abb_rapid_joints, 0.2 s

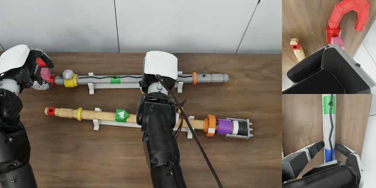R joints -52 20 -17 41 -108 19 24, 613 4 28, 15 15 -98, 99 2 15, 22, tips -1 136 179, -6 174 176, -16 123 109, -30 128 112, -51 130 118. L joints -42 7 26 9 77 5 -55, 588 248 95, 11 -53 -84, 99 2 12, 40, tips 49 131 169, 45 190 164, 39 129 100, 54 130 101, 76 130 103. Camera 150 8 844, 46 0 -89, 1 -100 0
T_ROB_R: MoveAbsJ [-51.7,20.0,-17.4,40.8,-107.6,19.1,24.5], vmax, fine, tool0;
T_ROB_R: g_MoveTo 21.6;
T_ROB_R: Set_thumb [-1.5,135.7,179.3];
T_ROB_R: Set_index [-6.0,174.4,175.9];
T_ROB_R: Set_middle [-16.3,123.5,108.7];
T_ROB_R: Set_ring [-29.8,128.1,112.0];
T_ROB_R: Set_little [-51.0,129.7,118.0];
T_ROB_L: MoveAbsJ [-41.7,6.8,26.0,9.0,76.7,5.3,-54.5], vmax, fine, tool0;
T_ROB_L: g_MoveTo 39.7;
T_ROB_L: Set_thumb [49.0,131.4,168.8];
T_ROB_L: Set_index [45.4,189.6,164.4];
T_ROB_L: Set_middle [39.4,128.7,100.4];
T_ROB_L: Set_ring [54.2,130.4,101.1];
T_ROB_L: Set_little [76.1,130.3,103.0];

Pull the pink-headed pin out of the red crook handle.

T_ROB_R: g_MoveTo 0.0;
T_ROB_R: Set_thumb [-1.7,135.3,179.4];
T_ROB_R: Set_index [-6.0,173.9,175.8];
T_ROB_R: Set_middle [-16.3,123.5,108.6];
T_ROB_L: MoveAbsJ [-43.2,9.1,26.7,14.1,76.1,4.0,-51.4], vmax, fine, tool0;
T_ROB_L: g_MoveTo 38.4;
T_ROB_L: Set_thumb [48.7,132.3,168.7];
